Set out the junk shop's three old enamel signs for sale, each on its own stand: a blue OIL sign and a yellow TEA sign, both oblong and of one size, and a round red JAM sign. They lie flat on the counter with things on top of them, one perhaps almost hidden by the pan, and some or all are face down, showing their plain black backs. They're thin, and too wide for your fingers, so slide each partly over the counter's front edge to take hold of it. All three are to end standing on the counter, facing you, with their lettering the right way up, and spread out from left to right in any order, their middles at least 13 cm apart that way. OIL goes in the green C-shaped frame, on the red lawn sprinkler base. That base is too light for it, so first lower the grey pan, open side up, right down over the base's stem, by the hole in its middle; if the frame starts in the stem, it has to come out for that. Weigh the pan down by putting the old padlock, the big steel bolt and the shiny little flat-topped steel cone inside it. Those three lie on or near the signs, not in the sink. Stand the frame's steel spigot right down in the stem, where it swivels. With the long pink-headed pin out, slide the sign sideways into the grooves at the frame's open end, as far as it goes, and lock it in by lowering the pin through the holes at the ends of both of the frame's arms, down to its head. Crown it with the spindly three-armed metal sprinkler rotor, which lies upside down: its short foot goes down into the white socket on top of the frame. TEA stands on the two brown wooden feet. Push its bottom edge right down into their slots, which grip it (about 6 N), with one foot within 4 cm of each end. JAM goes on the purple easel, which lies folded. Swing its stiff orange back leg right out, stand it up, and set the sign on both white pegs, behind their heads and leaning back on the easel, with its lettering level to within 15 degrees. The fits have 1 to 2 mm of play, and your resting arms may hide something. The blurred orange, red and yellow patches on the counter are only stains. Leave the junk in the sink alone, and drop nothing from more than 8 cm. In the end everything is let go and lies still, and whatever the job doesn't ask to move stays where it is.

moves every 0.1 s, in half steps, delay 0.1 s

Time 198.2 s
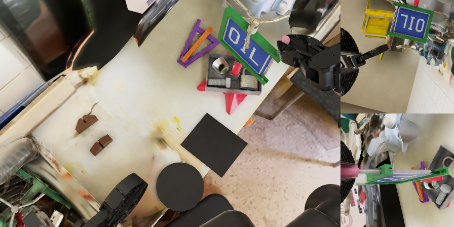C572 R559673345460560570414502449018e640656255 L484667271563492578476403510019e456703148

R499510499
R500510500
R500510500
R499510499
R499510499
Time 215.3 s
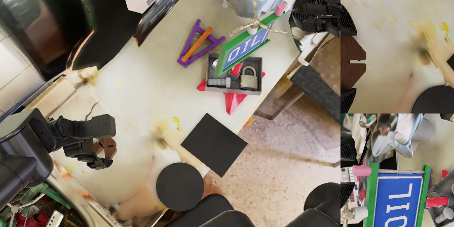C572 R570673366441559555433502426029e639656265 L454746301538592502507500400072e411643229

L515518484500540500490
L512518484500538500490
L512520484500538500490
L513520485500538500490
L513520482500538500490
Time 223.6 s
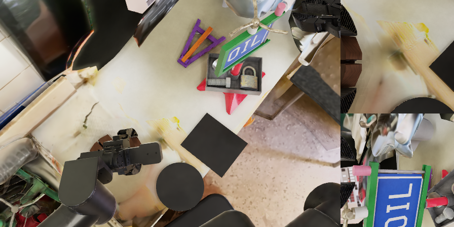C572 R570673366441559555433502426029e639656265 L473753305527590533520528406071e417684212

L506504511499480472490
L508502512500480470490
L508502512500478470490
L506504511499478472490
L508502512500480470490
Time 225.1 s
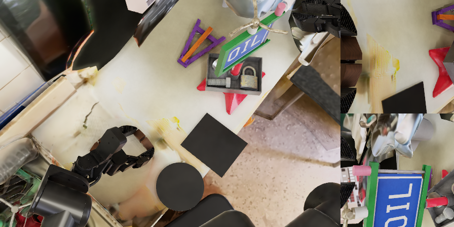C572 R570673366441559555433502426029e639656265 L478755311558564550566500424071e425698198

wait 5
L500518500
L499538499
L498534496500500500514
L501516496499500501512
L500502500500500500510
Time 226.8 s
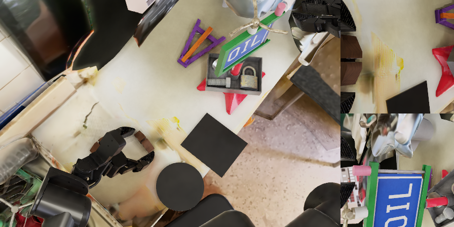C572 R570673366441559555433502426029e639656265 L474754308558564550566500425082e423696196

L465462471
L464456483491500510500
L456444495480498519500
L454424512481500524500
L457426512481500524500
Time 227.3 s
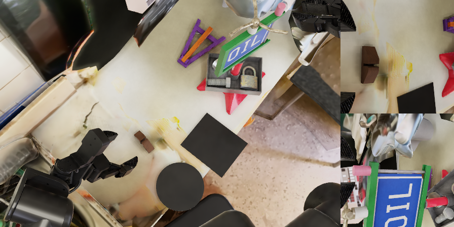C572 R570673366441559555433502426029e639656265 L464743304550575542567498426082e416688198

L457430509481500524500
L457430509480500525500e473422578
L472456510489500515500e481444550
L489480509
L497504497
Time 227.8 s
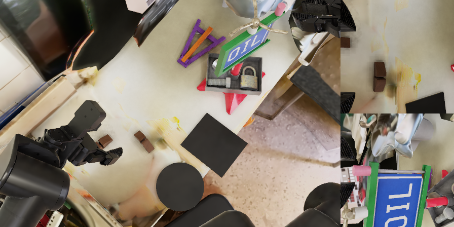C572 R570673366441559555433502426029e639656265 L457731306539586532567498426082e411676211

L496502499
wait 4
L503502500e499496504
L516506501499506501500e499490510
L530510500499512501500e498482517
L544516499497518500500e497474524
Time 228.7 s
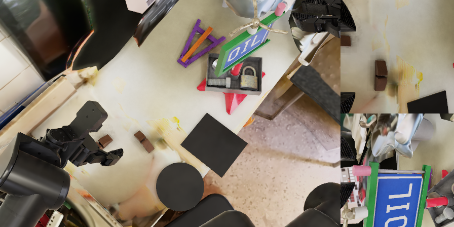C572 R570673366441559555433502426029e639656265 L459733305540587530564497423082e411674212

L547524496497520500500e496466529
L545528492496520502500e494458530
L539534487494518503500e493450531
L529536486494514503500e493442531
L509538484493508502500e493438529
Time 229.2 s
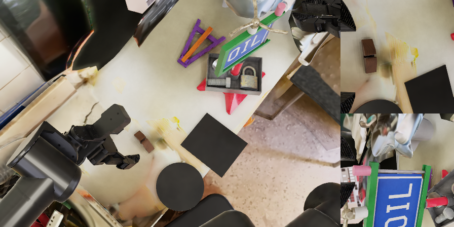C572 R570673366441559555433502426029e639656265 L471740303544587521552494414082e409663219

L488538486494504503500e494434524
L468536490495496506500e495432523
L450530495496490507500e498430520
L432524503498486509500e499432516
L416518510499482510500e501436511
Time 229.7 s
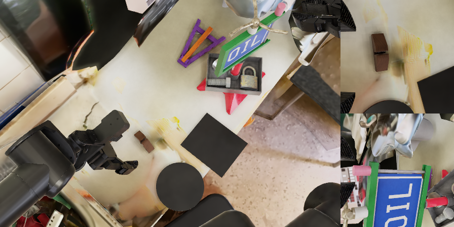C572 R570673366441559555433502426029e639656265 L462748301541589520558492419082e408646224

L410510513501480511500e502442507
L410502516503480511500e500448503
L420496517505482510500e501456501
L435496512503486508500e503466500
L461496508503492506500e501480501
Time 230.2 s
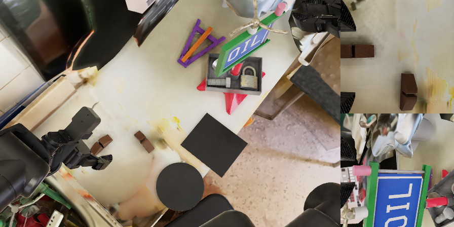C572 R570673366441559555433502426029e639656265 L444748305531591528569498428082e408636225

L485498502e501492501
hold
hold
hold
hold
L509518505500500500460
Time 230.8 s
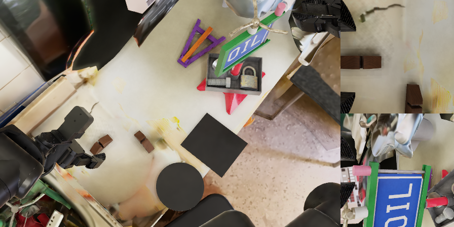C572 R570673366441559555433502426029e639656265 L442748305530591529570500429082e409635226

L513534509500500500460
L519552512499500499466
L519556515500500500484
L513540509500502500495
L506518503500502500460
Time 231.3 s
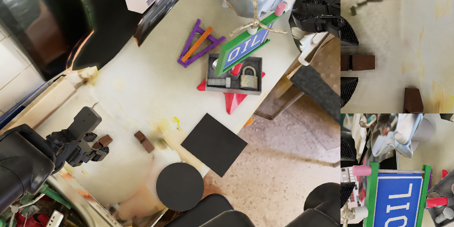C572 R570673366441559555433502426029e639656265 L446758308530591529570500429043e411640229

L499504501500500500460
L500502500500500500466
L501502499500500500479
L501502499500500500479
L501502499500500500479
L501456499
L501412499
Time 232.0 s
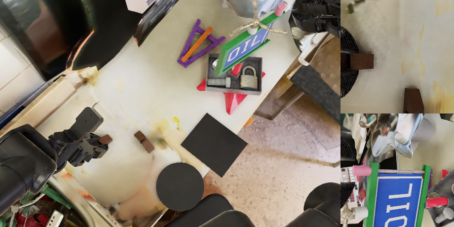C572 R570673366441559555433502426029e639656265 L446757307530591528570499429022e411640230

L498424509
L498468509
hold
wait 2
L504500501e501500501
L519498509504496496490e501502501
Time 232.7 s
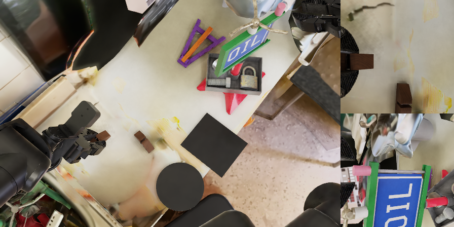C572 R570673366441559555433502426029e639656265 L446747308530591530571500429022e410635228

L542496522511494491490e500506503
L562494529515490487490e502512504
L574490535518484484490e503514506
L581482541520478481490e503516506
L581478541520472478490e505520507
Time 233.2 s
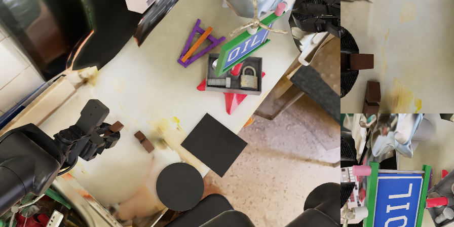C572 R570673366441559555433502426029e639656265 L460744317535582546579501439022e410637229

L574476540519466476490e505522507
L558476537514458478490e505524507
L541480529510450480490e506526508
L525488517505446480490e506526508
L506500500496442483490e506526508
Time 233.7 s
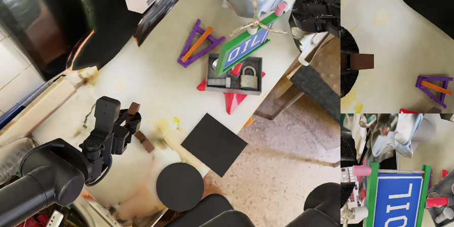C572 R570673366441559555433502426029e639656265 L471739326523569569597490477022e412643230

L489514482489440488490e507526507
L480524463484440491490e507526507
L472534445478440494490e506526505
L471540428474444496490e507526504
L475542418470450497490e507522504
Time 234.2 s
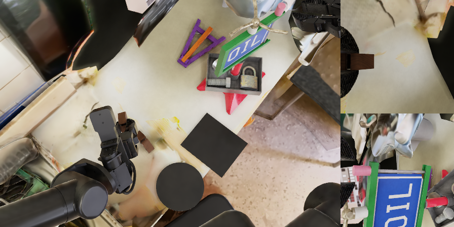C572 R570673366441559555433502426029e639656265 L462745315490579561593486534022e413649231

L477538412470456500490e507520504
L483530414472462501490e506518503
L490526421475470501490e506514503
L496516442482478502490e504510504
L498508466490488502490e503506503
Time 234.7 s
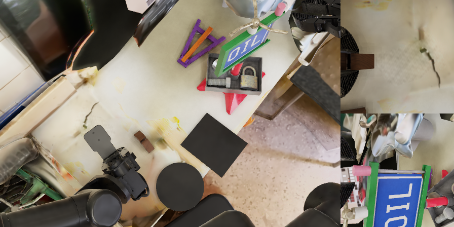C572 R570673366441559555433502426029e639656265 L456753295472590534576499564022e414653232

L504504487e500502500
L503502497
hold
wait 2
L501512499
L501524499499500499490
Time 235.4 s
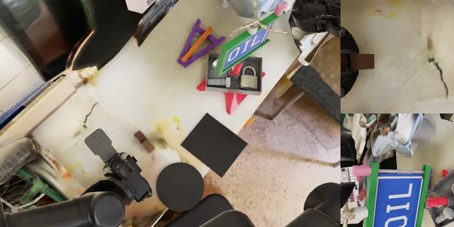C572 R570673366441559555433502426029e639656265 L457754293472590532575500566022e415654232

L501530499
L500520500
L500508500499500499514
L500500503501500499512
L500498503500500500510
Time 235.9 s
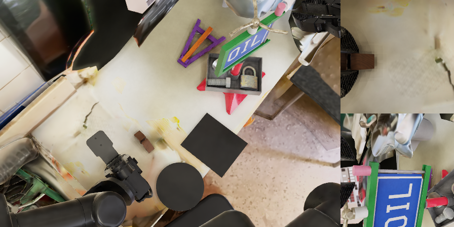C572 R570673366441559555433502426029e639656265 L457758293473591531575500566029e415656233

hold
hold
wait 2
R498496493494500500500 L503490497
R495492487490498502500 L505480494
R495486490493498502500 L507476493
